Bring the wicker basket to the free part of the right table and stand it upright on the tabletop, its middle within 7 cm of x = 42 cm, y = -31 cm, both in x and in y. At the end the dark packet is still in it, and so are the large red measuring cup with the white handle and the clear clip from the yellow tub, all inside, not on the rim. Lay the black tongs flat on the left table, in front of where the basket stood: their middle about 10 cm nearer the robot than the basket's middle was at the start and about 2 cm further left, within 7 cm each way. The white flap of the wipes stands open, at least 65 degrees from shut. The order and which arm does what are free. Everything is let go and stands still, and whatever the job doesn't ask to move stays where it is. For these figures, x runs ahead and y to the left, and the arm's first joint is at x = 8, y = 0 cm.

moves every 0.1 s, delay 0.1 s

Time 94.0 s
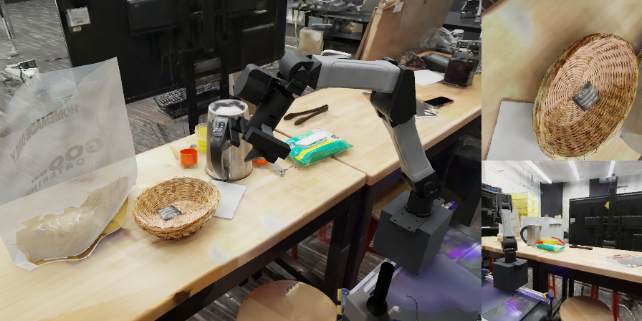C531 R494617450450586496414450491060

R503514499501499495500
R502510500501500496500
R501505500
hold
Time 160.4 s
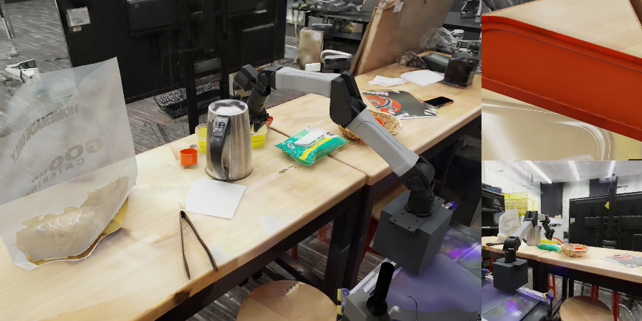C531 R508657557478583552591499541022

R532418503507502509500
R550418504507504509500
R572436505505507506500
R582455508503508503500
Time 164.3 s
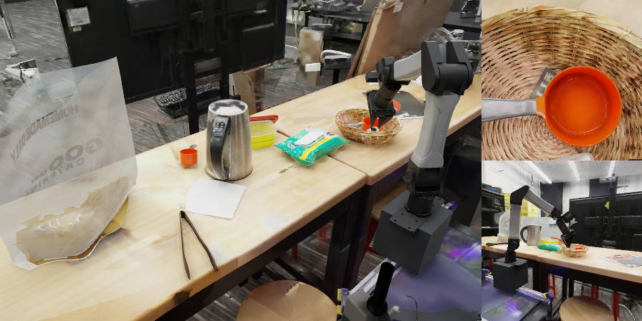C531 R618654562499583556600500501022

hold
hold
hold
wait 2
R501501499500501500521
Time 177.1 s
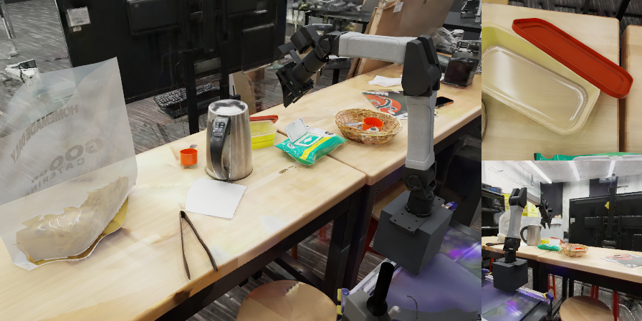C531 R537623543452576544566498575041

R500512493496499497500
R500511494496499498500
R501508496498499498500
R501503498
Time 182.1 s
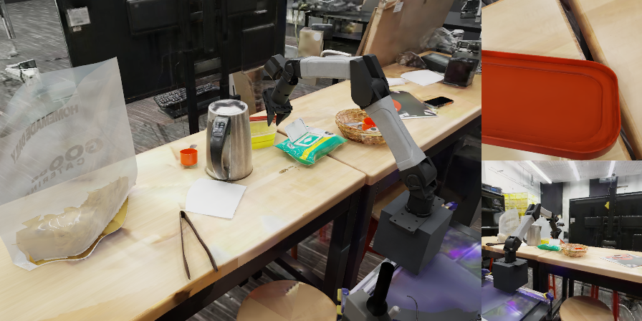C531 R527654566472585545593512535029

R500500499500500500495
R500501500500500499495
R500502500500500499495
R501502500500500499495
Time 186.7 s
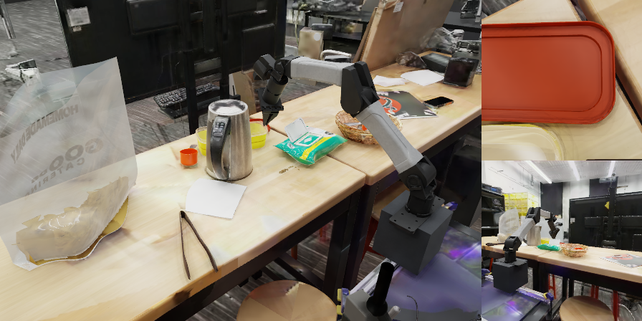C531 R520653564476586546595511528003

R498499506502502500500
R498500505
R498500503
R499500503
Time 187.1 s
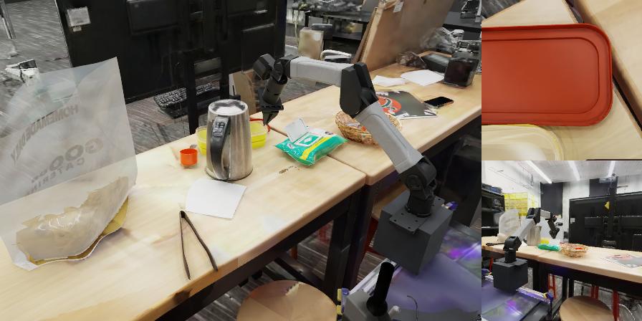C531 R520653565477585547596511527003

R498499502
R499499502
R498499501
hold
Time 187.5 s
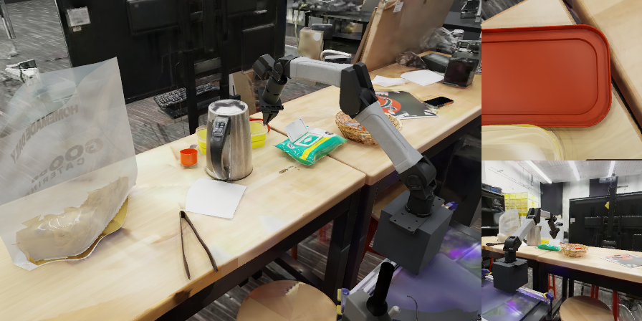C531 R520653565478585548596511526003

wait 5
R499499501500500501519
R499499501500500501519
R500500500500500500512
hold
R501501498
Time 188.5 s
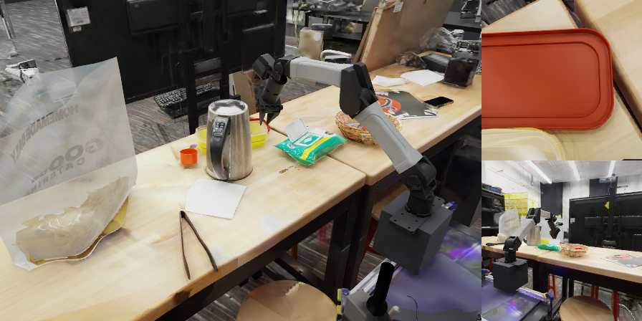C531 R519653566477584548596511526022

R502501498
R502501498
R502501499
R502501499
R501501498
R499487497501497501500
R498473496502494502500
R500461502508479505500
R501451508513464508500
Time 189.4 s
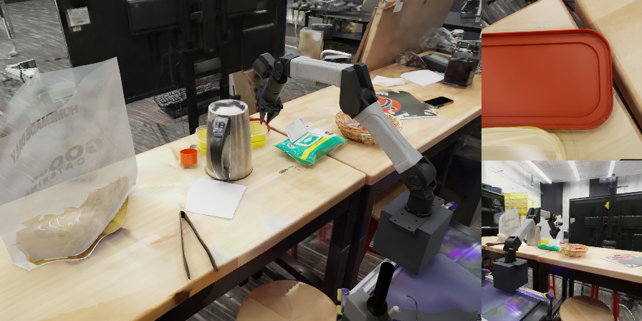C531 R519651566476584548595511528021

R509459510516452509500
R514463518518446510500
R518471520518444510500
R517478517517443510500
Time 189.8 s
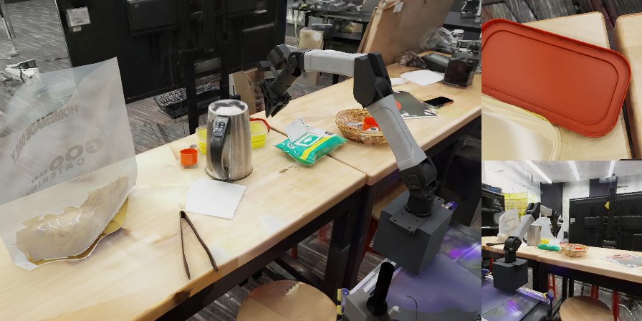C531 R525645569454579540576513564021

R516483510515446509500
R515485504513449508500
R511487502511457507500
R509491503509464506500
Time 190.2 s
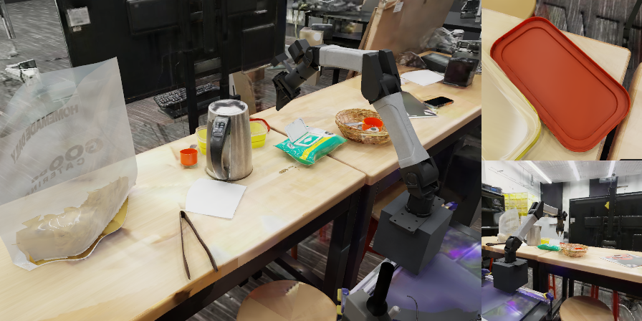C531 R532641576433571522539508592021

R506499502506474504500
R505504503503482502500
R503506499500489501500
R501504496499493501500
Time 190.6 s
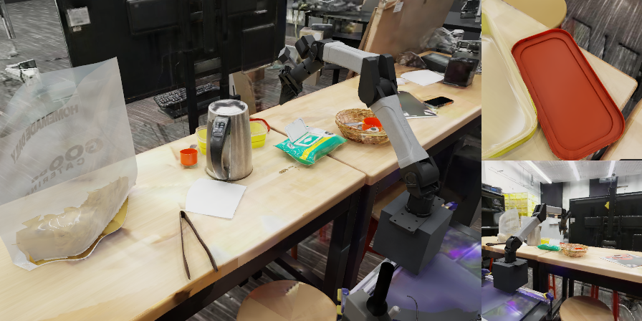C531 R534638581426566512517501599021

R502503494498495500500
R501501495499496501500
R501501497499497501500
R501502497
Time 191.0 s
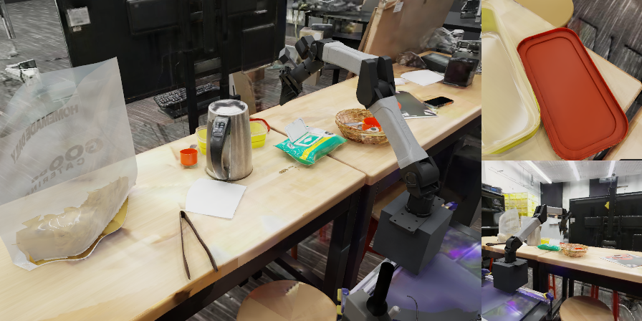C531 R534639580426566509513501599021

R501502497
R502502498
R501502499
R501503499
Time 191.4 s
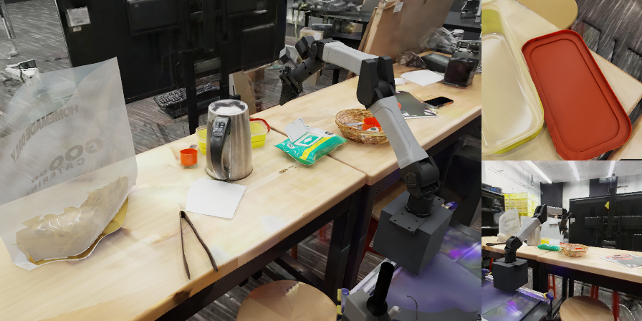C531 R534639579425566508511501599021

R501503499
R500502500
R500500501
R500498502
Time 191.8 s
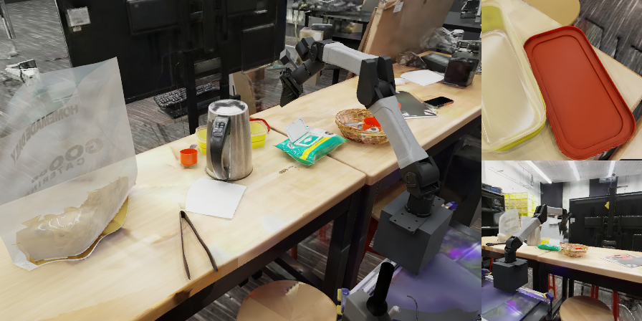C531 R534640579425566507511503599021

R499498502
R500498502
R500498502
R500498502
R499498501
R499498501
R499498501
R499498501
R499498501
R499498501
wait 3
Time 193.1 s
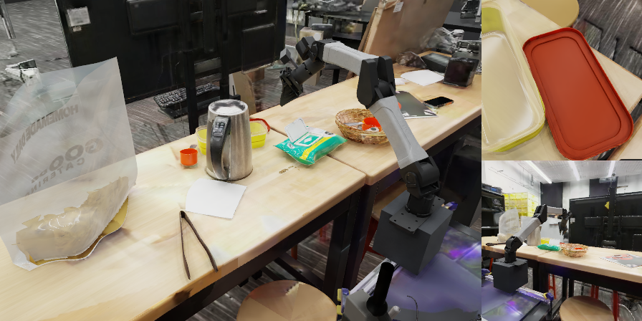C531 R534639579425566507511502599021

hold
R488500500502491511495
R476500501504482523495
R472508499502477531495
R473513498500474533500
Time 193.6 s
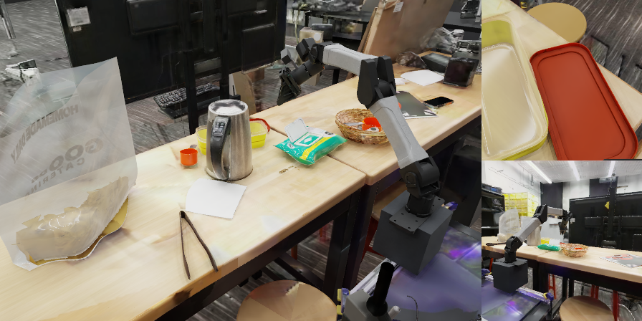C531 R530639579418557502503502600014

R474523499500475532500
R474530499500476530500
R477531498500483522500
R480529498501489515500
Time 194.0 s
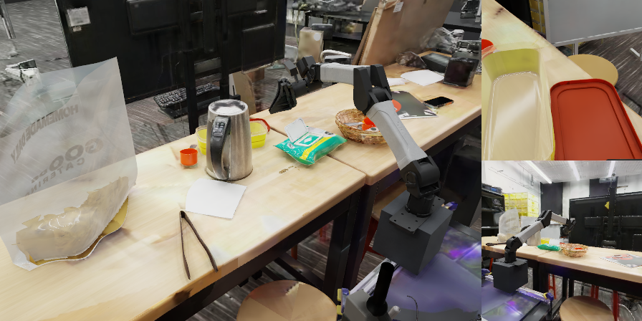C531 R523649581407532482482503598014

R483521497502494509500
R484519495501496505500
R486519492499497502500
R488522488497497500500
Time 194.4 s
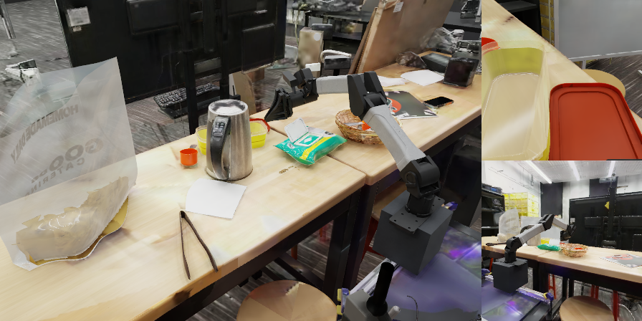C531 R519656582405524478478499597014

R492519488496498500500
R496516491496499499500
R499511494496499500500
R499507496
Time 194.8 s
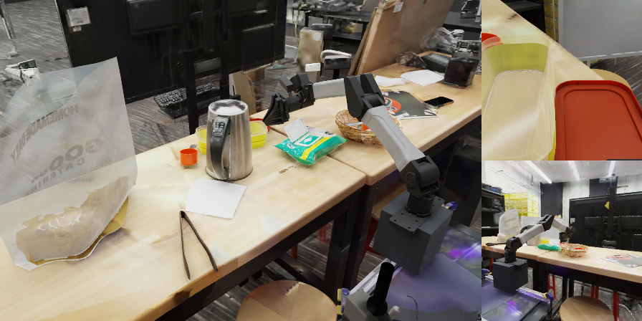C531 R517660579406524477476500597014

R499506496
R499507495
R500507495
R500506496
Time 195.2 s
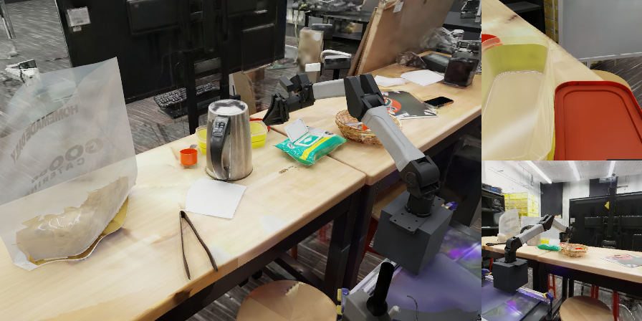C531 R517660580406523477476500597014

R500505497
R500503498
hold
hold
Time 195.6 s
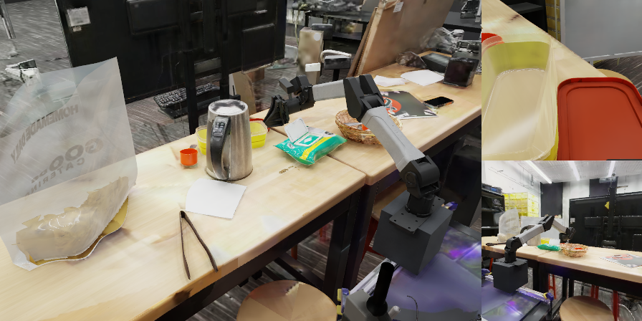C531 R517662579406523476476502597014

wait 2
R499500499
R499501498
R499502498
R498500499
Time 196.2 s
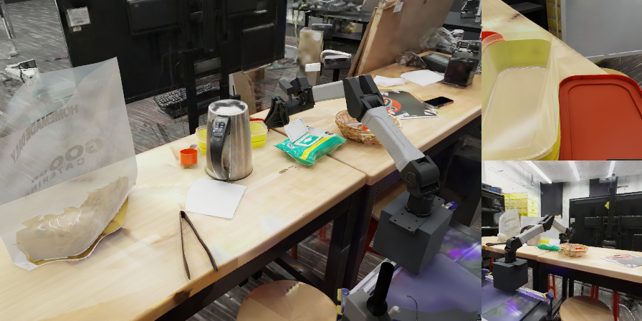C531 R517663578406523475475503597014

R497497501
R497497502
R497498502
R498499501
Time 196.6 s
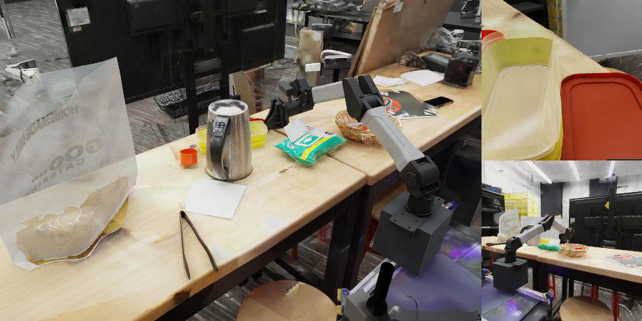C531 R517664578406523475475503597014

R498501501
R498502501
R498503501
R498504501
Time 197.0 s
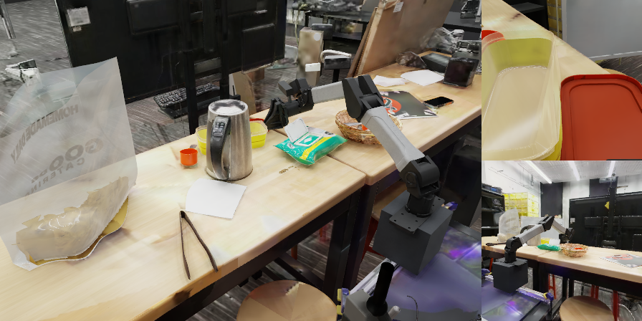C531 R516664578406522475475502597014

R499506501
R499506501
R499507501
R500507501
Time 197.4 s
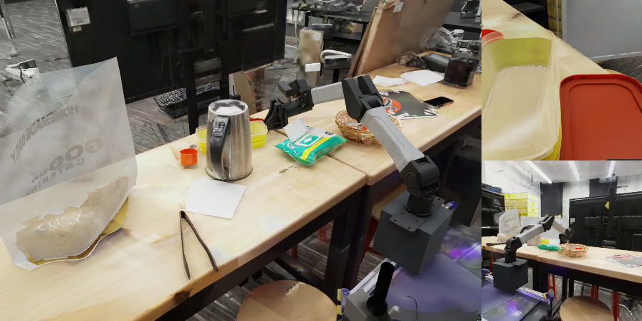C531 R516664578406522475475502597014

R500507501
R500508500
R500509500
R500510500
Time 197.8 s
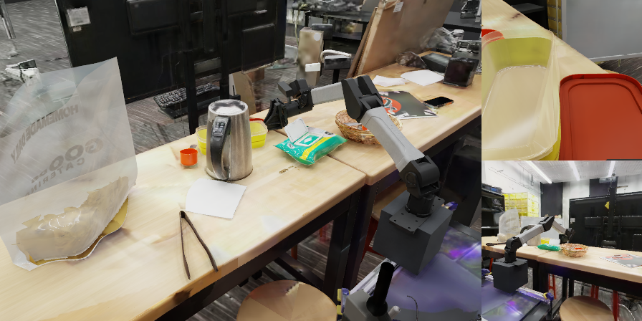C531 R516664578406522475475501597014

R500510500
R500510500
R500510500
R500509500
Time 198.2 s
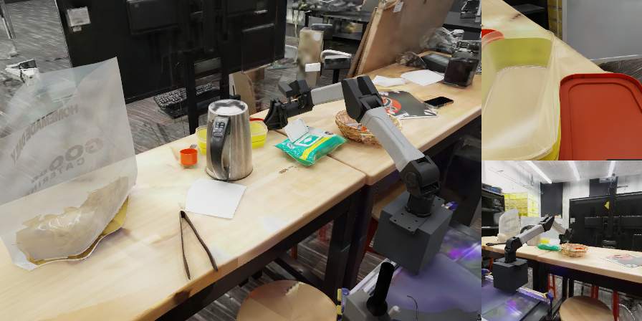C531 R516664578406521475474501597014

R501509500499501498500
R501510500499501497500
R501509500499501498500
R501509500499501497500
R500500500500500500500
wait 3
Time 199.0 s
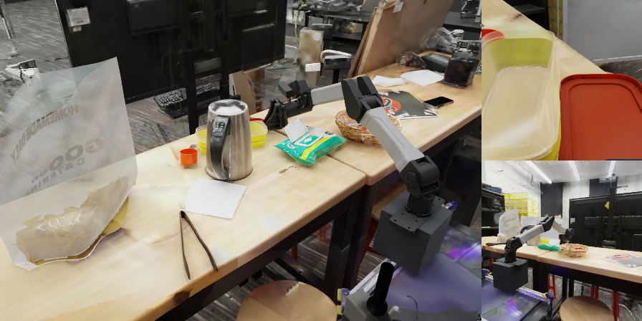C531 R515664578406521475474500597014

R500500500500500500494
R500500500500500500494
R500500500500500500494
hold
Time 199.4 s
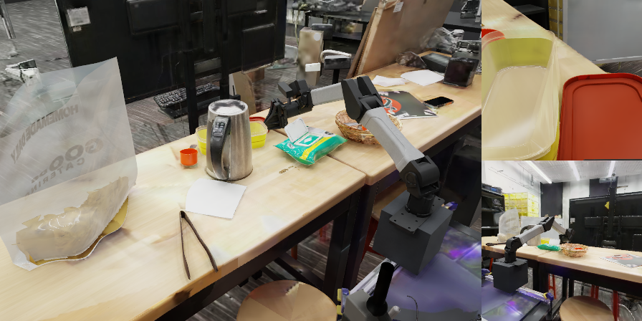C531 R515664578406521475474500597002

hold
hold
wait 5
R501499503495503497500
R502498506491505495500
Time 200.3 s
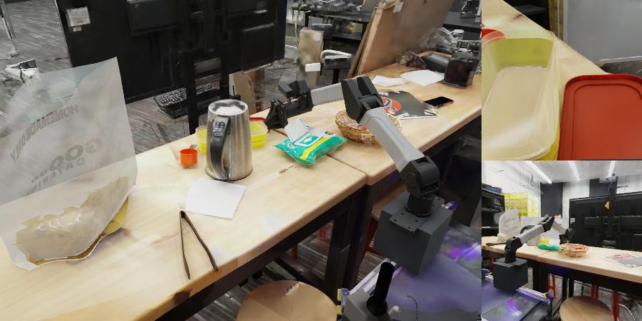C531 R515664578406521474474500597000

R503492506486507495500
R504486506485507496500
R504483506487506498500
R503479507490505500500
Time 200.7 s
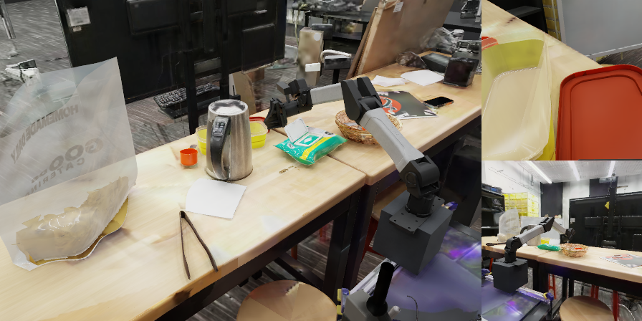C531 R516664578406523476479513597000

R503479507494503501500
R502480508499502502500
R502480509502501503500
R502481509503501503500
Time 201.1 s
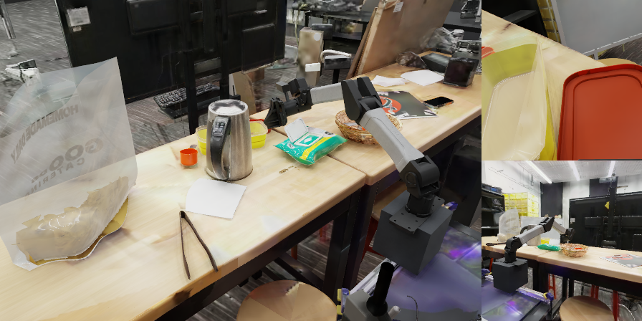C531 R516664578405523477483523596000

R502481508503500504500
R502481508504500504500
R502482508504500504500
R501485506504499503500
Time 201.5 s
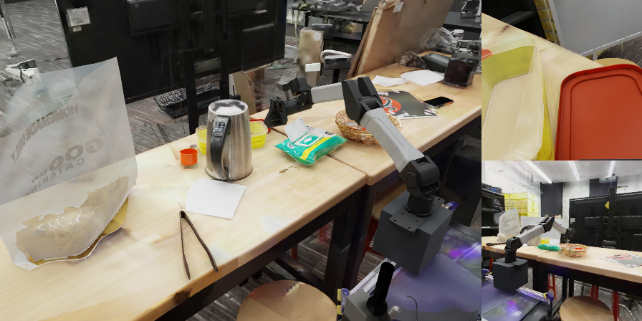C531 R516663579405523478484524596000

R499486502504499503500
R498490499503498502500
R499497496
R499498496
